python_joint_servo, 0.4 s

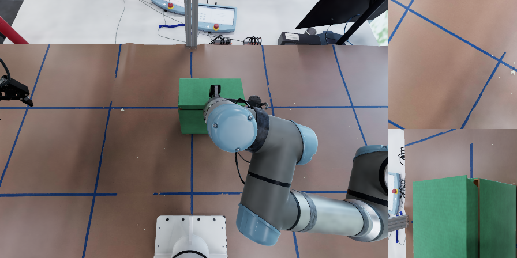R joints 24 -48 118 -109 72 163, 466 -77 274, 59 -1 -81, -81 0 -59, 25. L joints -69 -97 -131 -63 -132 -59, 427 491 326, 1 0 -100, 48 -88 0, 88. Camera 188 -8 796, 35 -1 -94, -2 -100 1
right.servo_j([0.419, -0.840, 2.059, -1.895, 1.254, 2.842])
right.gripper.move(0.025)
left.servo_j([-1.211, -1.687, -2.288, -1.107, -2.304, -1.027])
left.gripper.move(0.088)

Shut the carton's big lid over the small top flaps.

right.servo_j([0.403, -0.855, 2.061, -1.886, 1.242, 2.852])
right.gripper.move(0.034)
left.gripper.move(0.087)
